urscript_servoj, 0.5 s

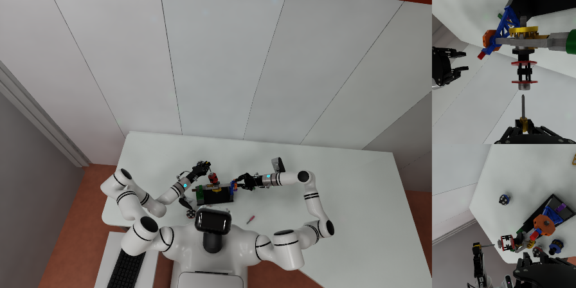R joints 24 84 87 85 -78 80 52, 329 -99 240, 9 81 -58, -56 -44 -70, 24. L joints -53 -77 14 -109 -115 -73 5, 401 62 272, 78 -61 -15, 44 70 -56, 12. Camera -161 6 1423, 51 2 -86, 8 -100 3
servoj([0.4145, 1.4682, 1.5214, 1.4837, -1.3610, 1.3975, 0.9055]) # right
rq_move(157) # right
servoj([-0.9248, -1.3423, 0.2395, -1.9077, -2.0089, -1.2731, 0.0939]) # left
rq_move(204) # left

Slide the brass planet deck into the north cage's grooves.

servoj([0.2666, 1.4497, 1.5407, 1.4708, -1.4184, 1.3352, 0.4451]) # right
rq_move(155) # right
servoj([-0.9248, -1.3442, 0.2413, -1.9073, -2.0089, -1.2734, 0.0967]) # left
rq_move(255) # left
